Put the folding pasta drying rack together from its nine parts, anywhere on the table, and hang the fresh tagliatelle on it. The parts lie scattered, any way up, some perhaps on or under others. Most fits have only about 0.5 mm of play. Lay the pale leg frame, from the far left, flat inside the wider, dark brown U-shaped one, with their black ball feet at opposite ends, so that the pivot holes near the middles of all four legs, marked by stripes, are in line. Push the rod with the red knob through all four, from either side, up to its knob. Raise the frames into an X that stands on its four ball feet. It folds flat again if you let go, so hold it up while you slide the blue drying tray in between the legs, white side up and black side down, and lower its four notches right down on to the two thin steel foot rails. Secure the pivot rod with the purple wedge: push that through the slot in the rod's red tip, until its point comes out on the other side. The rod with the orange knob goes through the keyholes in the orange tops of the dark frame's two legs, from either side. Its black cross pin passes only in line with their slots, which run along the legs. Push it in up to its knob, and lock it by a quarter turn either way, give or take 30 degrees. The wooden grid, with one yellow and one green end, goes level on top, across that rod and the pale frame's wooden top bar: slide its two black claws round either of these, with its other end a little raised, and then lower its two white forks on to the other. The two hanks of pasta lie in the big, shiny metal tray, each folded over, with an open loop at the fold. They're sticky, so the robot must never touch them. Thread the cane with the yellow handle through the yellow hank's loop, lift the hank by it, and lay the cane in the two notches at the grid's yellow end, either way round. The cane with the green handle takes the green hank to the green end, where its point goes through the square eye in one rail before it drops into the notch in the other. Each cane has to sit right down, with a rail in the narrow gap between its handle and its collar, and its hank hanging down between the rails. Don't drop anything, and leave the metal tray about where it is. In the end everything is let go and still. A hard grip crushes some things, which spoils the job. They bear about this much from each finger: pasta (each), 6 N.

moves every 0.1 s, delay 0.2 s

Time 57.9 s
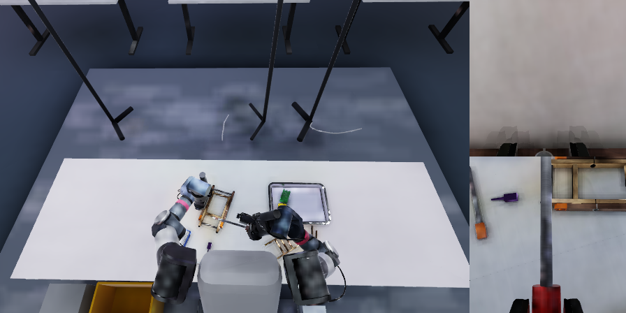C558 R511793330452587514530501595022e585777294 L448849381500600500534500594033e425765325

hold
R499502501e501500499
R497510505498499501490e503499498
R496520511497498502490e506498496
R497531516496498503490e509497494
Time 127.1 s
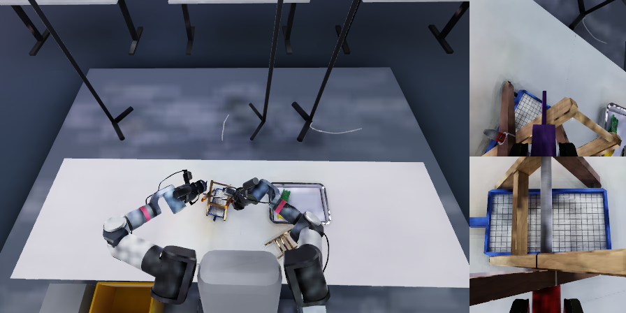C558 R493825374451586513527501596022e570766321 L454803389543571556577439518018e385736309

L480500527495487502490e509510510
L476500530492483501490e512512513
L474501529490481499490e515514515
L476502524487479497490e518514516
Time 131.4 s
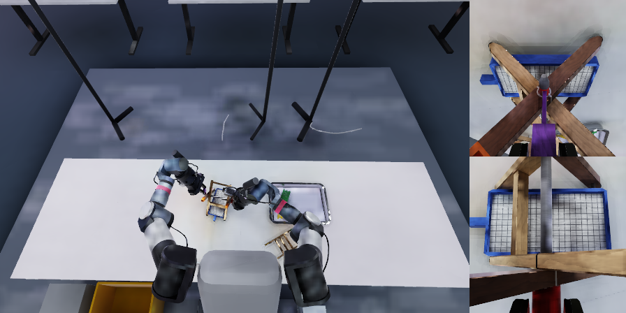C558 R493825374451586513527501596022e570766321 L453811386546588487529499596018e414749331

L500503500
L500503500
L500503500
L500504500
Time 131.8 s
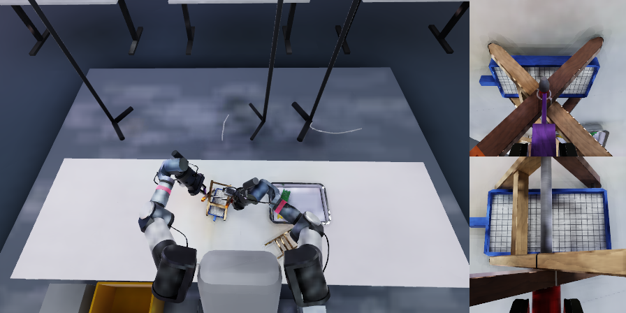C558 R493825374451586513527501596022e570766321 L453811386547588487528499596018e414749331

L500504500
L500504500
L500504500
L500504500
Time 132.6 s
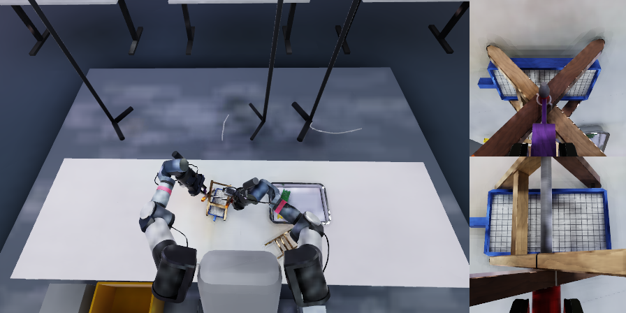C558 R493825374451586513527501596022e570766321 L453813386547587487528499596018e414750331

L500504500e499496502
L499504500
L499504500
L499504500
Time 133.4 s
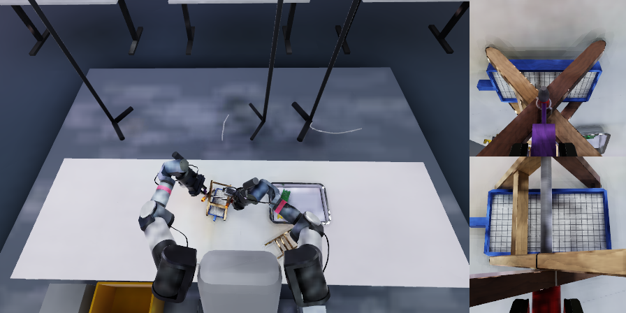C558 R493825374451586513527501596022e570766321 L453814386547587487529499596018e414749331

hold
hold
hold
R500500500500500500515
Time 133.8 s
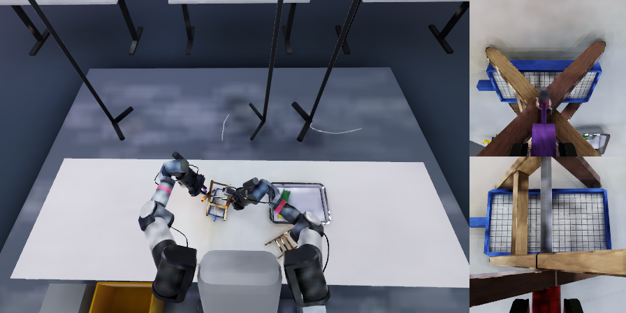C558 R493825374451586513527501596022e570766321 L453814386547587487528499596018e414749331

R500500500500500500515
R500500500500500500512
hold
hold
hold
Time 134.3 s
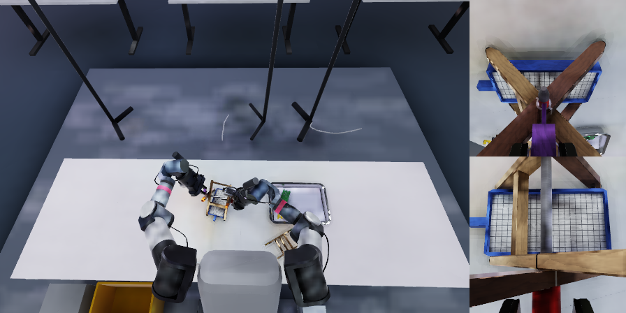C558 R493825374451586513527501596035e571766321 L454814386547588487529499596018e414749331

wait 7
R512489497
R523477493
R530473494
R530474493
R519485496
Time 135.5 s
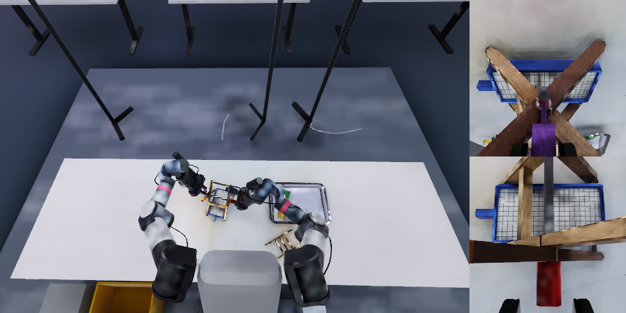C558 R498819372451586513527501596035e576765320 L454814386547588487529499596018e414749331

R506496499
hold
hold
hold
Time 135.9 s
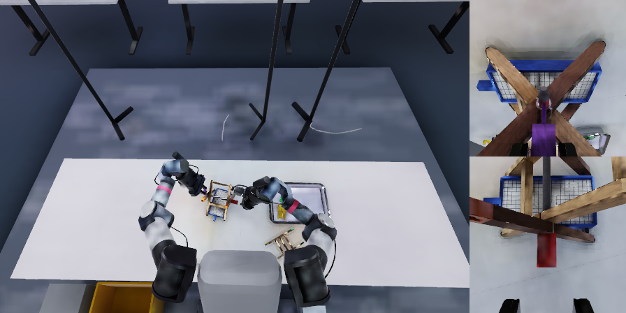C558 R505813371451586513527501596035e584762319 L453814386547588487529499596018e414749331

R513502502499502498500e506498498
R548504506498505492500e520492494
R592504510495509485500e537482489
R624498507493511481500e548473484
R637486499492512479500e551465479
R634474489492512479500e547460477
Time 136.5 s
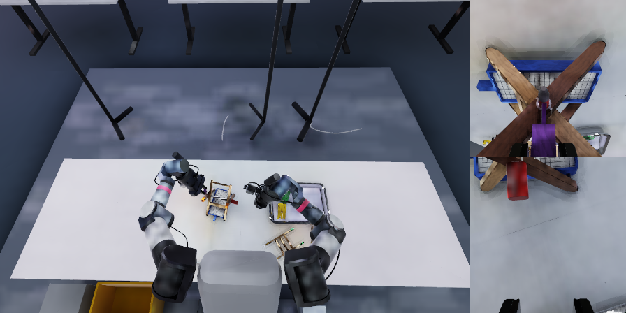C558 R531815372466593511535502594035e593757315 L453814386547588487529499596018e414749331

R616465483493510481500e539459477
R588466481494507485500e528465482
R551476487496504491500e516477489
R519490495498502497500e506491496
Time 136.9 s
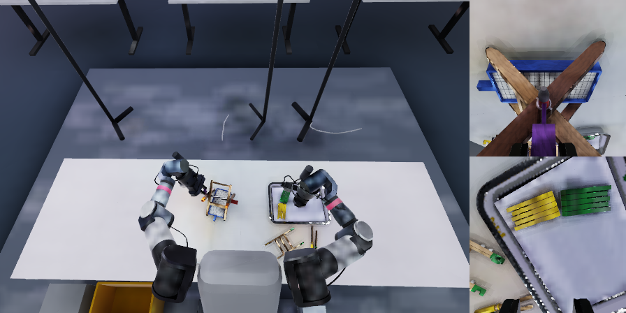C558 R586802366497600502550500587035e611742306 L453814386547588487529499596018e414749331

R504497499
hold
hold
hold
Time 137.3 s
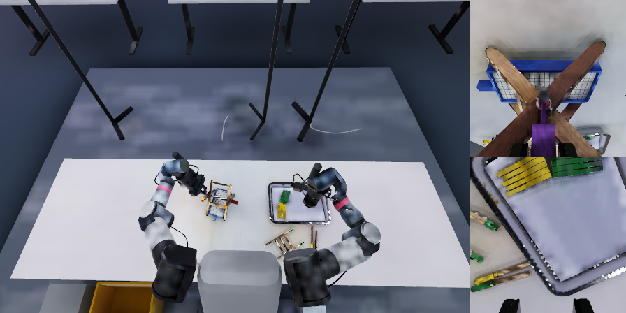C558 R590800364500600500552500586035e613738304 L453814386547588487529499596018e414749331

L500501500500500499514
L500500500500500499507
hold
hold
hold
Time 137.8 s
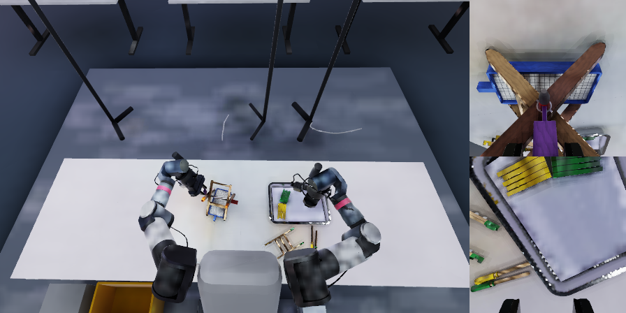C558 R590800364500600500551500586035e613738304 L453815386547588487529499596025e414749331

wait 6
L490490503
L480481506
L475475509
L476475508
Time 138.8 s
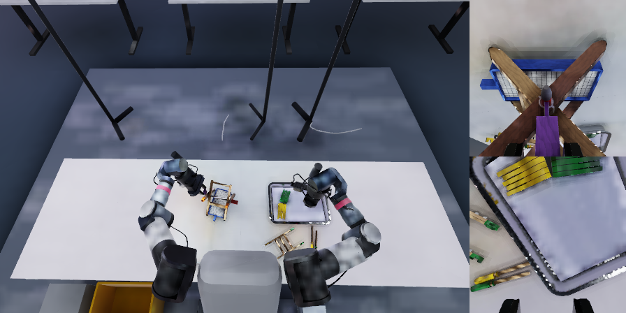C558 R590799364500600500552500586035e613738304 L451812386547587486529499596024e414748332

L486485505
L495495502
hold
hold
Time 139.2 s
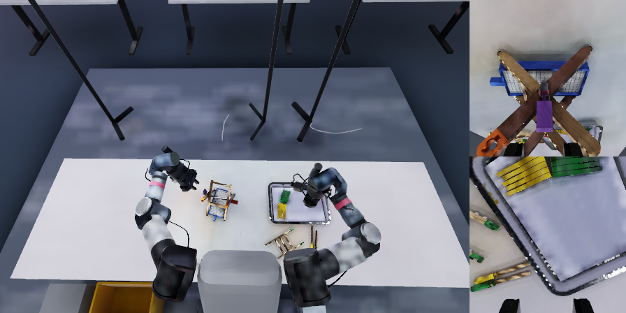C558 R590799364500600500552500586035e613738304 L444805389547587487529499596024e412743333

L498502502501500502500e500500500
L493506506504500504500e498499499
L484511512508501508500e496499498
L475515517511502512500e493499496
L470518522515503515500e492499495
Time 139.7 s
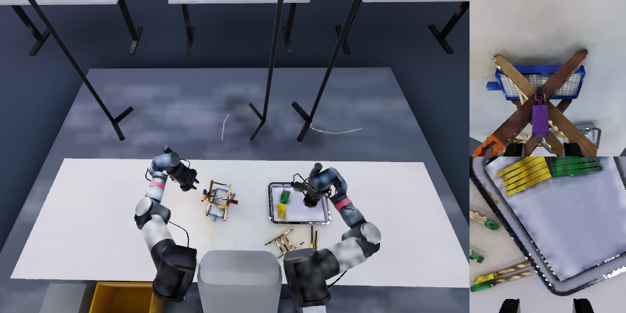C558 R590799364500600500551500586035e613738304 L442806391544589491529496596024e411743333

L465518525517506517500e489499493
L462516526519508519500e488498493
L462513529521510520500e486498491
L465510528521514520500e486498490
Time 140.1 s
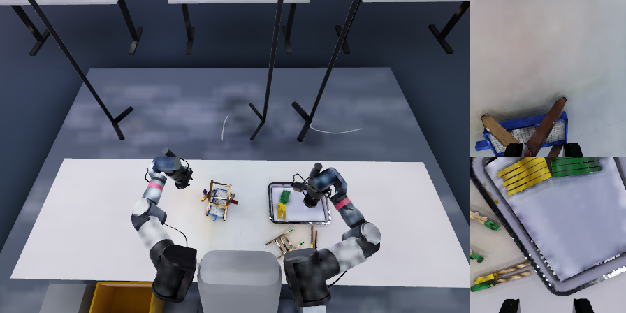C558 R590799364500600500551500586035e613738304 L430813401525596510537481591024e408742331

L470506526521517519500e486498490
L477503522521520518500e484497488
L485502517520522517500e484496488
L494502512518523515500e486496489
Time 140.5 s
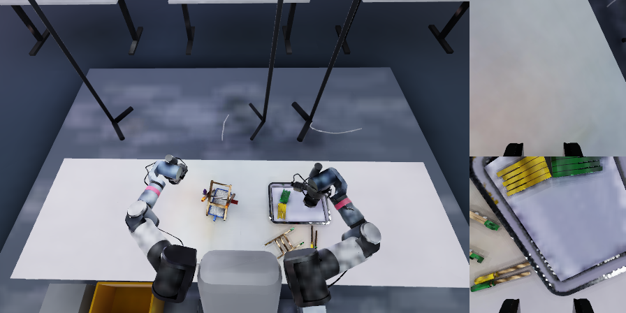C558 R590799364500600500551500586035e613738304 L417816413504592539562467571024e402742327

L503502505515524513500e487496489
L509503499513525511500e488496489
L514504493512524509500e488496489
L515505488509521507500e490495490
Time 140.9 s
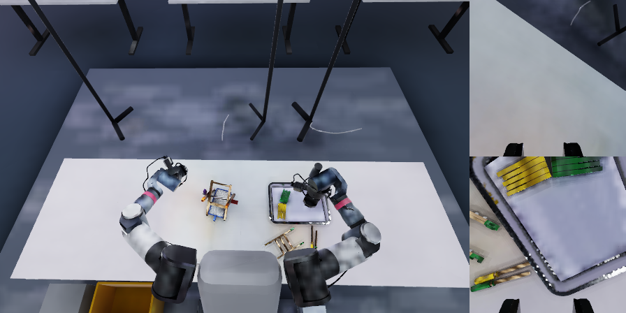C558 R590799364500600500551500586035e613738304 L417816418504579561587467536024e396740322

L517506485507519505500e492496492
L514505486505516504500e493496493
L511505487503512502500e495497495
L506502492502507501500e497498497
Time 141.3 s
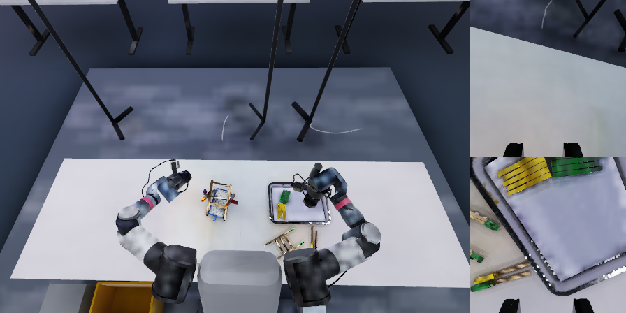C558 R590799364500600500551500586035e613738304 L423818414517571568596473504024e392738319

L502501496501503501500e498499498
hold
hold
hold
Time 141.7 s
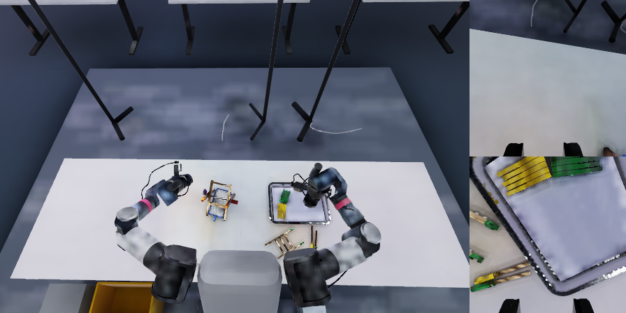C558 R590799364500600500551500586035e613738304 L426818412522570568596474495024e391738318

hold
hold
L500499501501501501500e500500500
L502495505505504501500e500500500
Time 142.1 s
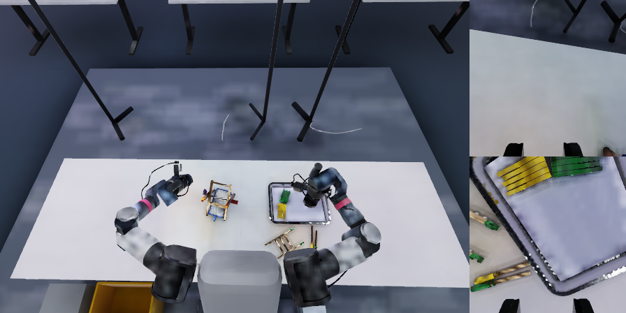C558 R590799364500600500551500586035e613738304 L426818412522570568596474495024e391738318

L504489508509509502500e499500499
L506485509512513503500e499500499
L509483508514516503500e499499499
L514483503514520504500e499499499
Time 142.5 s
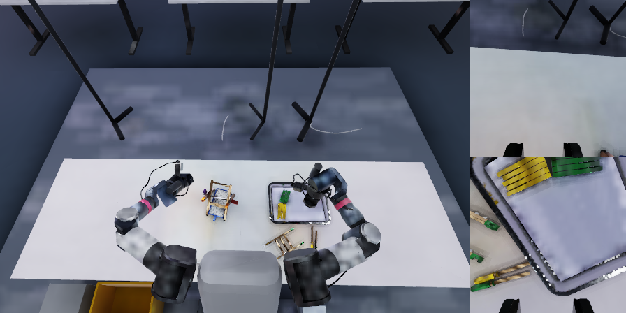C558 R590799364500600500552500586035e613738304 L428815414528564572596477483024e391738317

L517487494514524506500e498499498
L519490485513527506500e498499498
L519497474509529506500e498500498
L516503466506529507500e498499498
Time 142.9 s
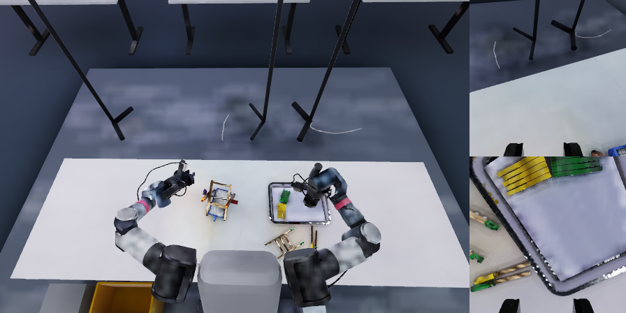C558 R590799364500600500552500586035e613738304 L436808413549550571585489449024e390737317

L513508460503528506500e498500498
L507512457501526506500e499500498
L502515458499523506500e499500498
L498513463497519506500e499500499
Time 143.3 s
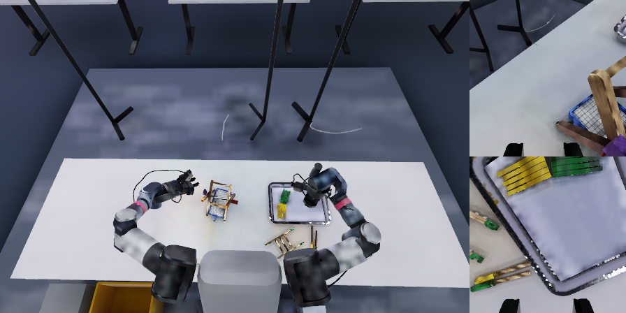C558 R590799364500600500552500586035e613738304 L443810397572550548556500417024e390737316

L496510471497514505500e499500499
L496506484499508502500e500500500
L498502495e500500501
hold
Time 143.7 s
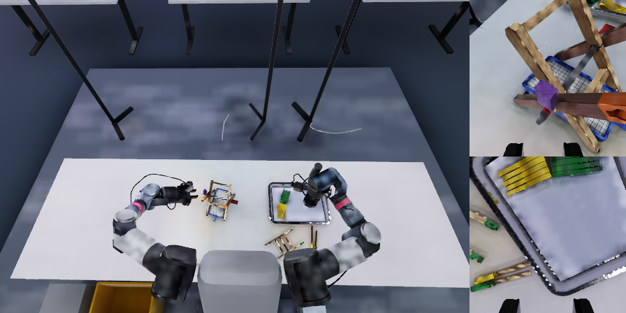C558 R590799364500600500552500586035e613738304 L443815383578557527533501405024e389737315

L501499502
L501499502
L500499502
hold
hold
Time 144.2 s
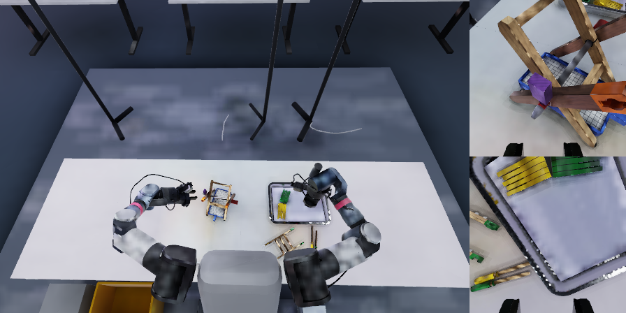C558 R590799364500600500552500586035e613738304 L442815382578557526531501405024e389737315

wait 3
R488513496500497501500e498508498
R456544483500490506500e493527493
R412574460500483515500e485548485
R377578435500480523500e478560474
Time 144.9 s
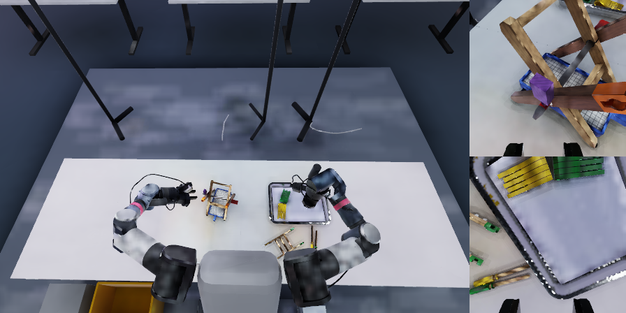C558 R586804363498600501548500588035e612741303 L442815382578557526532501405024e389737315

R362555423501482529500e473559467
R375523427501487529500e474547467
R418503450501493521500e482529476
R467498480500498509500e492511490
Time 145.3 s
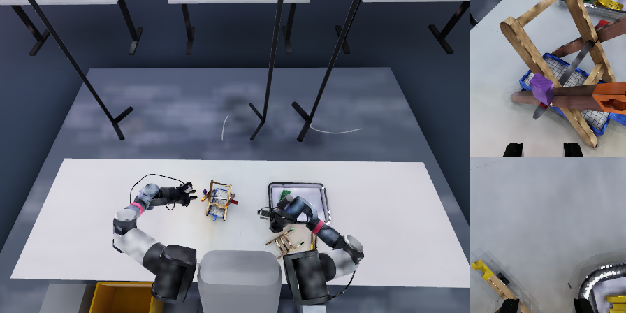C558 R537829339465594499523510597035e605762294 L442815382578557526532501405024e389737315

R493500496
hold
hold
hold
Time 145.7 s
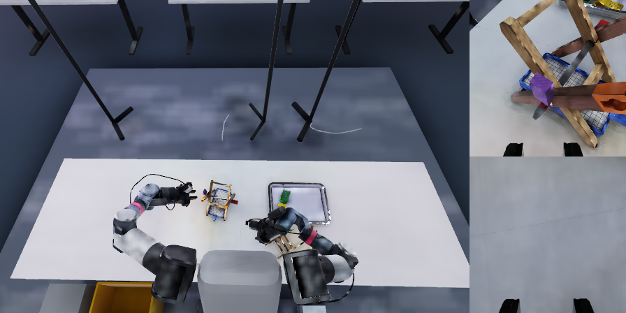C558 R523829330453588498518512598035e600769288 L442815382578557526532501405024e389737315

R491505493501499502500e497505495
R468517474503497507500e488515481
R440525449504495514500e478525463
R419518431505494520500e470528450
R414502428507495522500e466523446
R424487439507497520500e469515452
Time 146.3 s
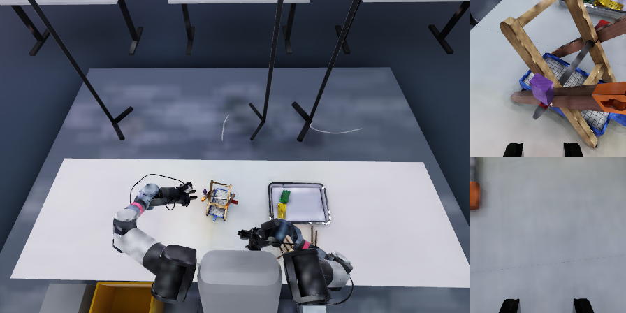C558 R505836318441581501512507599035e594774279 L442815382578557526532501405024e389737315

R450484461505498514500e479507469
R480492485502500506500e491502487
R496499497
hold
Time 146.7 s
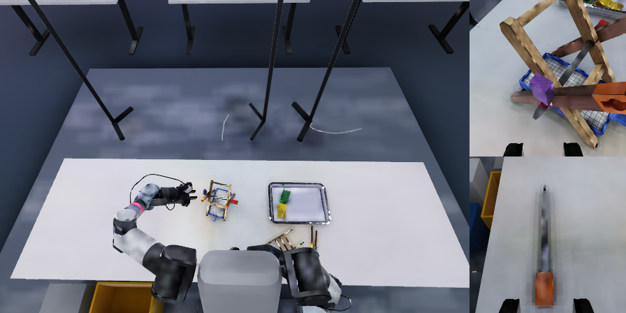C558 R479833297424564505506500600035e583781263 L442815382578557526532501405024e389737315

hold
hold
R498505500 L503500499500500500476
R495511500 L505500498500500500476
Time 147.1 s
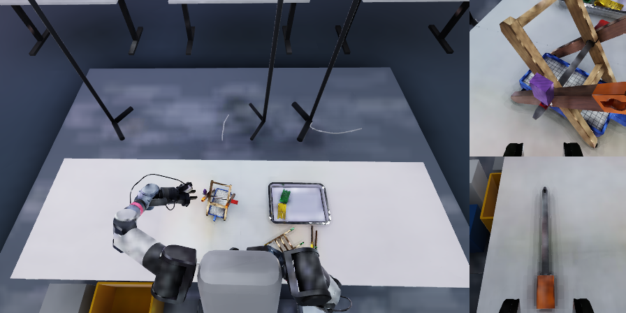C558 R479833297424564505507500600035e583781262 L442815382578557526532501405024e389737315

R494513499500499500500 L506500498500500500489
R494511499 L505500498
R495511500 L504500498
R495510500 L504500498
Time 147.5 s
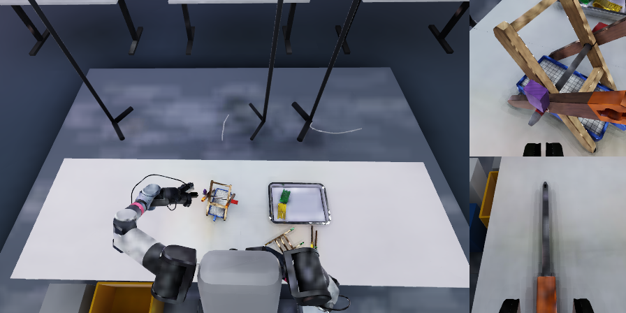C558 R477838297424564505507500600035e581782263 L445815381578557526531501405000e389737315

R496508500 L504500498
R496507499500499500500 L504500498
R496507499 L503500499
R496506500 L503500499
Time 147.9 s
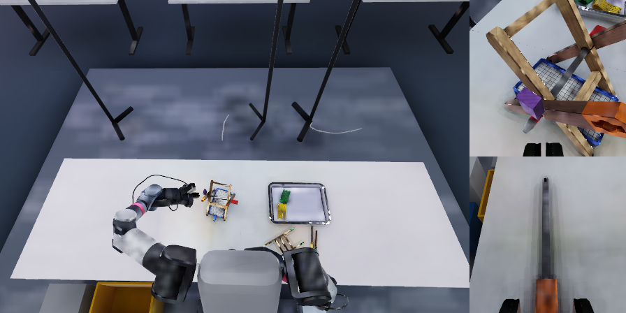C558 R476841297424565505506500600035e579782264 L446815381578557526531501405000e389737315

R497505500 L503500499
R497505500 L502501498
R497504500 L502501499
R497503500 L502500499
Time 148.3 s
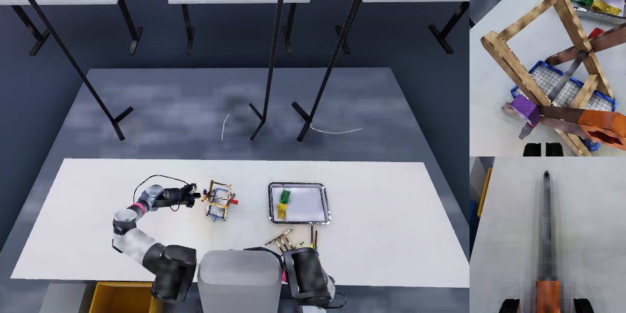C558 R474844297424565504506500600035e578783265 L448815381578556526532501405000e389737315

R498503500
R498503500 L500500499
R498503500 L500501499
R498502500
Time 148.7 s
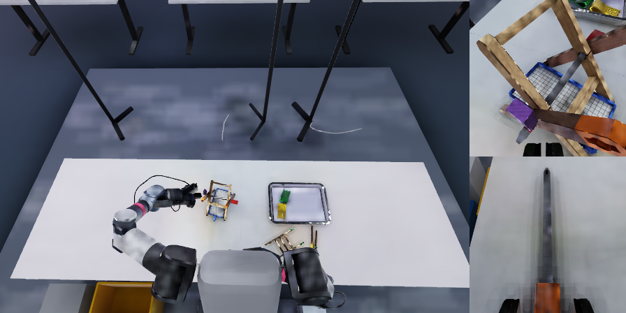C558 R474846297424565504506500600035e577784266 L449815380578556526532501405000e389736315

R498502500
R498502500 L500501499
R498502500e501500506
R499502500e501500507 L500500499
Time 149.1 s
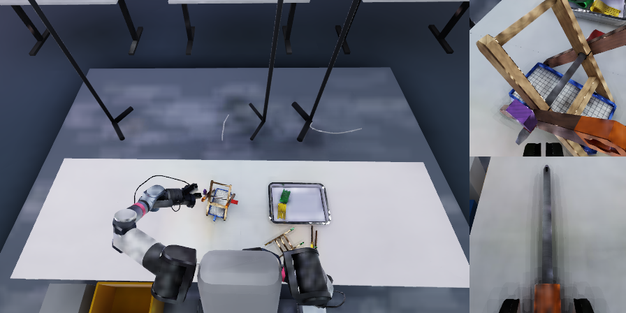C558 R473847297424565504506500600035e576784266 L449815380578557527532501405000e389736315

R500502501 L501500499
R500502500
R499502500
R499502500
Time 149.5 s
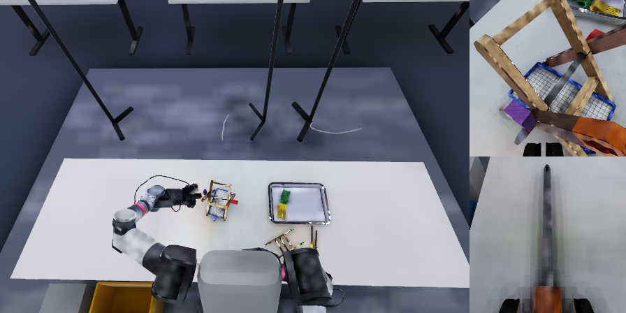C558 R473848297424564504506500600035e576784268 L450815380578557526532501405000e389736315

R498502500 L501500500
R498502500
R499501500 L501500499
hold
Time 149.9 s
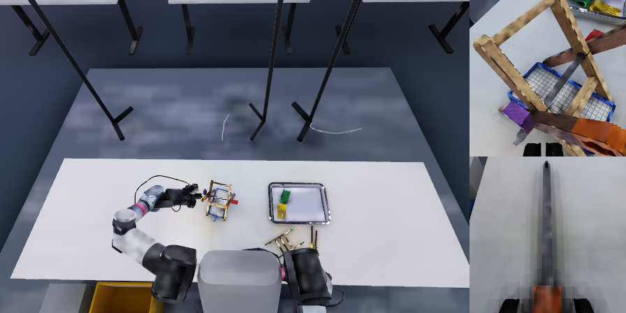C558 R473849297424565504506500600035e576784268 L450815380578557526532501405000e389736315

hold
hold
hold
R499500500500499500465
R500500500500499500465
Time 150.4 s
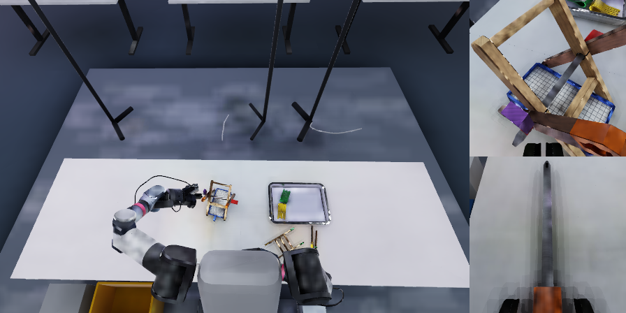C558 R472849297424564504506500600035e576784268 L450815380578557526532501405000e389736315

R500501500500500500479
R500501500500500500479
R500500500500500500479
hold
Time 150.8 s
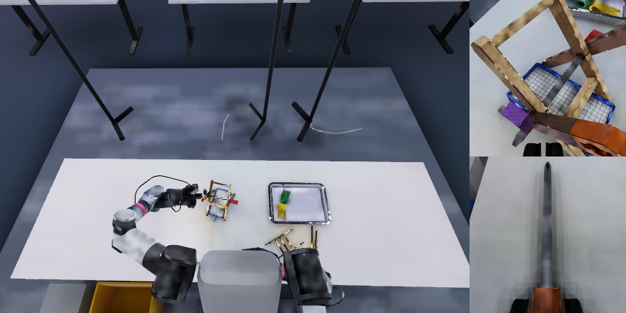C558 R472849297423564504505500600022e576784269 L450815380578557526532501405000e389736315

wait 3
R500485504
R500469508
R500457519
R501454524
R500452528
R499451528
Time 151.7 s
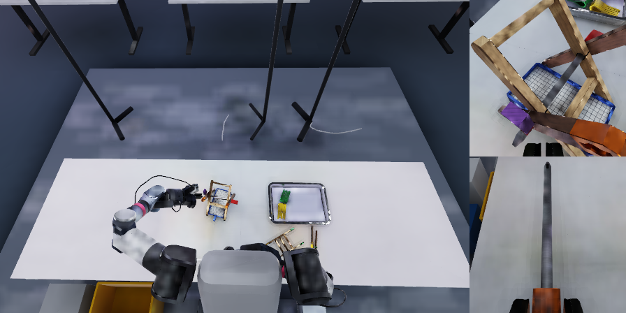C558 R472836301424565503505501600022e577784269 L450815380578557526532501405000e389736315

R499471517
R499490507
hold
hold
